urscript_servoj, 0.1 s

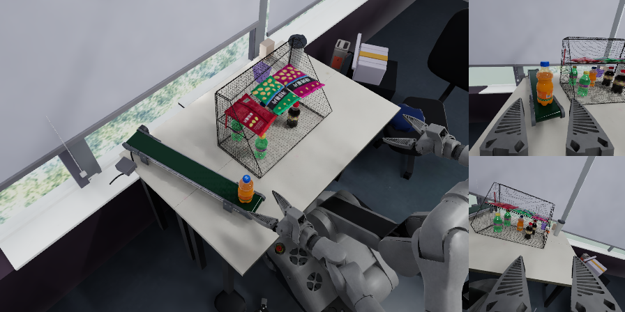R joints -156 5 5 -168 -20 -23 17, 361 -252 233, 93 2 -36, 14 -94 31, 119. L joints 139 36 -10 -131 -35 -1 22, 453 359 138, 96 9 -26, 9 -100 0, 119. Camera 22 820 1330, 46 -35 -82, -60 -80 1
servoj([-2.7249, 0.0820, 0.0897, -2.9355, -0.3569, -0.4049, 0.2908]) # right
rq_move(2) # right
servoj([2.4308, 0.6352, -0.1790, -2.2945, -0.6194, -0.0131, 0.3796]) # left
rq_move(3) # left

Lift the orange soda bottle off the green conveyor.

servoj([2.3887, 0.6440, -0.1676, -2.2687, -0.6323, 0.0019, 0.3765]) # left
